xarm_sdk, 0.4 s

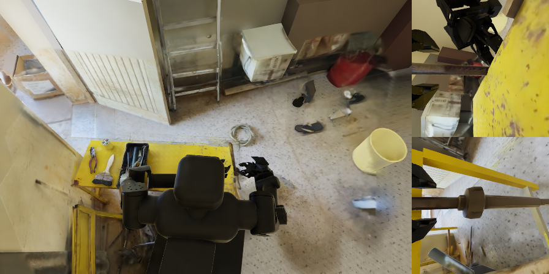R 420 -234 -27, 31 71 -64, -94 35 -7, 42. L 385 -135 114, 64 -68 -36, 68 72 -14, 47. Camera -172 -31 1370, 51 2 -86, 6 -100 1
right.set_servo_cartesian([419.9, -234.1, -26.9, -173.6, 50.3, -105.4])
right.set_gripper_position(343)
left.set_servo_cartesian([384.7, -134.7, 114.0, -158.9, 67.4, 156.1])
left.set_gripper_position(380)

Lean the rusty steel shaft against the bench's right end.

right.set_servo_cartesian([407.7, -259.1, 4.5, -173.3, 50.1, -105.2])
right.set_gripper_position(350)
left.set_servo_cartesian([372.5, -125.5, 130.2, -158.5, 67.8, 156.1])
